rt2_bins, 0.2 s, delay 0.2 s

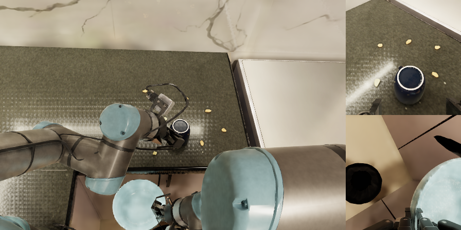R 225 23 -72, 5 36 -93, 14 92 36, 8. L 428 78 128, 53 -25 -81, -42 -91 0, 88. Camera -3 0 849, 56 9 -82, 29 -95 9

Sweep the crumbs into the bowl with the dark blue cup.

0 134 130 128 128 128 128 254 139 122 110 128 128 128 0
